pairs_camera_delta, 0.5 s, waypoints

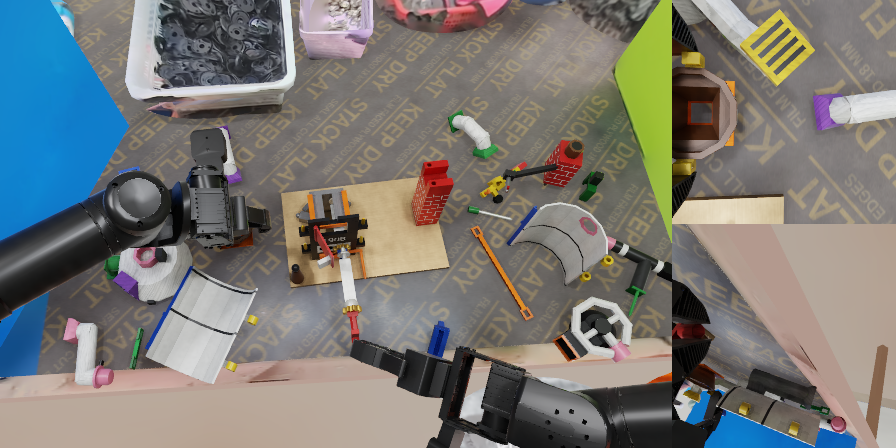R 39 197 798, -75 -14 64, -59 -27 -76, 12. L -182 12 906, -4 17 98, 99 -12 6, 89. Camera 873, 0 -42 -91

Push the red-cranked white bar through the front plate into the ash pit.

R: position x=-20 y=+9 z=+19 rotation rx=+0.0 ry=-0.7 rz=-0.4 grip=-12 | L: position x=+0 y=+0 z=+0 rotation rx=-0.1 ry=+0.0 rz=+0.0 grip=-41
